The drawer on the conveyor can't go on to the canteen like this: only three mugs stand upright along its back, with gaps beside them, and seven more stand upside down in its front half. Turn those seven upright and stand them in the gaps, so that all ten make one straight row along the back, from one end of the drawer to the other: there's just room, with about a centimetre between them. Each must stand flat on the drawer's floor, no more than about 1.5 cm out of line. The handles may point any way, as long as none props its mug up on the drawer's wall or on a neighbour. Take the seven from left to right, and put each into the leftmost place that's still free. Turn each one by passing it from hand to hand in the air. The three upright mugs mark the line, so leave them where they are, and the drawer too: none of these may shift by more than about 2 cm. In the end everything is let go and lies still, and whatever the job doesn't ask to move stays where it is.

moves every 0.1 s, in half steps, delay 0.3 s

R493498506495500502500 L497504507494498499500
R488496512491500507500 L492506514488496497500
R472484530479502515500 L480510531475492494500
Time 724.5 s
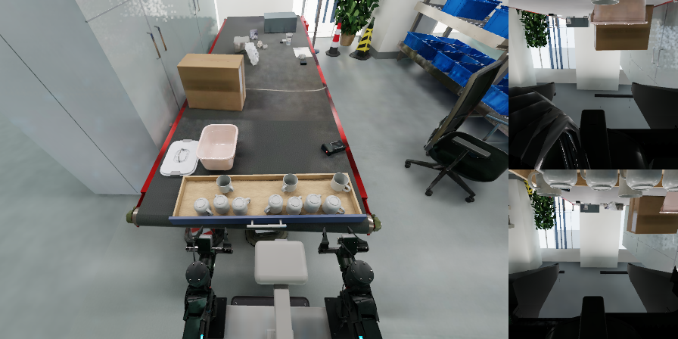C550 R572686331499508600400501499088 L453683331506506600400500506088

R458474543469502522500 L472512545465488490500
R450464552464502528500 L465516557457486488500
R446464555461504531500 L463516561455486488500
R442474556454504532500 L463522562449484487500
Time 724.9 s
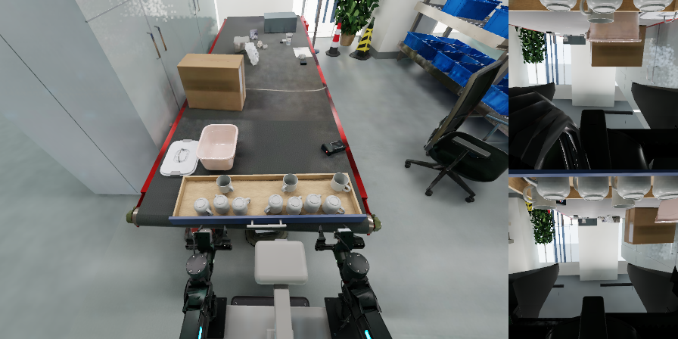C550 R567685335497523597400494498088 L450687336502524597400503501088

R438482554448504530500 L463532561445484485500
R437488551445502531500 L461538557441484486500
R434488548445500531500 L461540555441484486500
R435490546445500531500 L462542553439482485500
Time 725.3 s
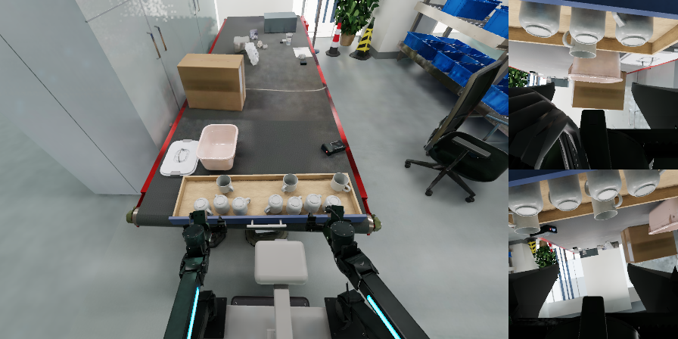C550 R556678346492548587403477504088 L444691349496554584401510489088

R435488546445500531500 L461540551439482485500
R436488544444500530500 L460542548438482487500
R436488543444500530500 L460542544438482487500
R436490543444498530500 L462542543436482486500
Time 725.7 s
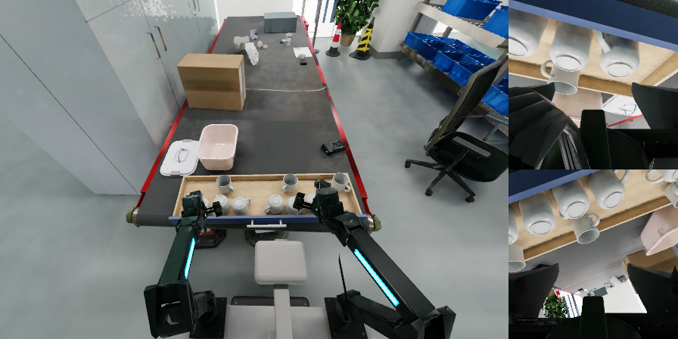C550 R544673356481568570408462512088 L437697360495579561404512477088

R437490541442498530500 L461542540435482485500
R439492535445500527500 L467540532438484487500
R444492529449500524500 L470538524440484488500
R461498514460500518500 L481528509454488491500
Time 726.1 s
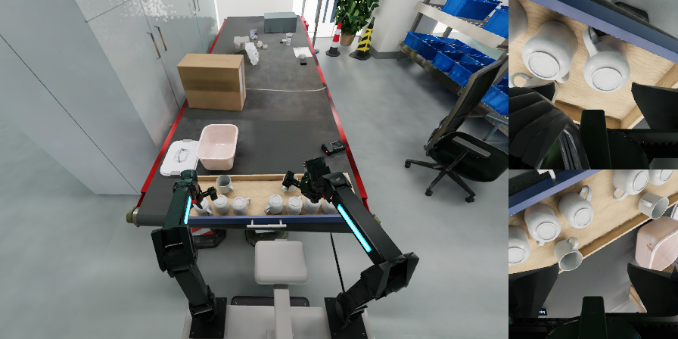C550 R532669367466582545416451525088 L430703373498596528408509462088

R477506503469500511500 L488522493466492494500
R493510497481500503500 L495510485480496496500
R497512497489500500500 L497508486488498497500
R500512496494500499500 L498508490494500499500
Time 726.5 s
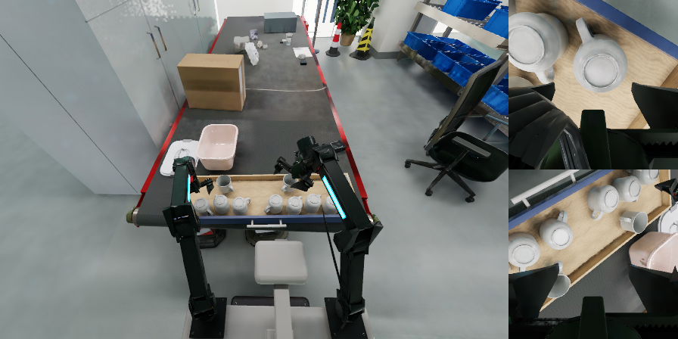C550 R522665374453585524424448538088 L425708381503600500412503453088

R498510499 L499510493
R498510499 L499510493
R499508502 L499510491494498499500
R499508502 L499508493
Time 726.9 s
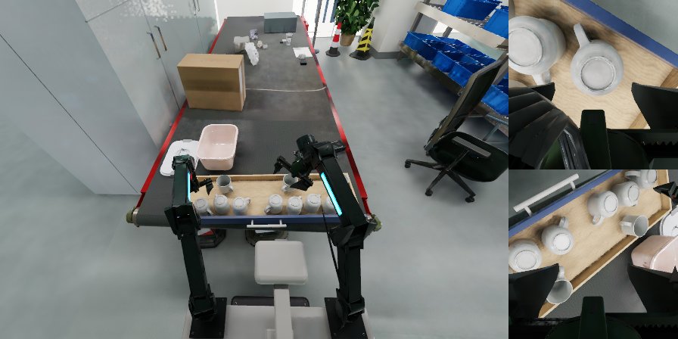C550 R522665374453586520424449540088 L424708380504600495412501452088

R500506500 L498506495
hold
hold
hold
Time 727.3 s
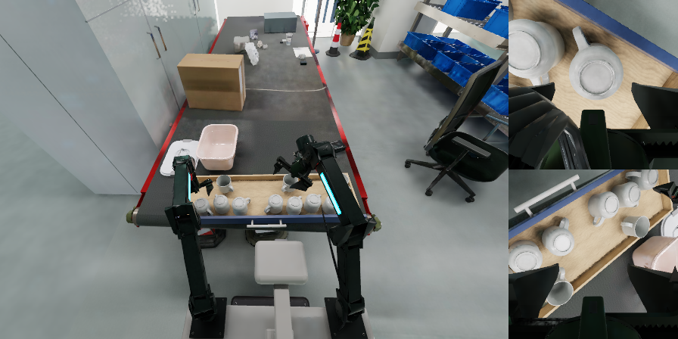C550 R522666374453586519424449541088 L424709379504600493412501452088

hold
L500508500
L500516500
L499534502
L498544504
L498548506
L498544506
